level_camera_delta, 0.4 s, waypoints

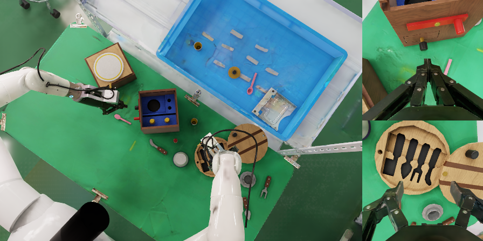R 167 1437 84, 8 99 11, 78 -14 61, 79. L -239 1459 300, 59 81 -6, -9 0 -100, 0. Camera 1539, 0 99 16, 100 0 0

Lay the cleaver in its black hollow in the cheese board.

R507512462500501509488 L500500500500500500500
